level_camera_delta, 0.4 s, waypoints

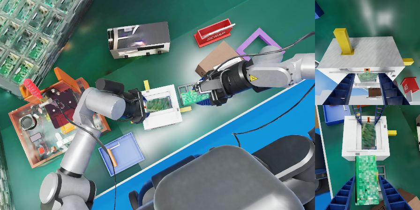R 149 929 187, -55 82 -12, -23 -1 97, 48. L -41 982 152, 43 90 10, -23 0 97, 46. Camera 1071, 0 99 16, 100 0 0

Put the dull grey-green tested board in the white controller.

R500500500500500500457 L502500500500500500460
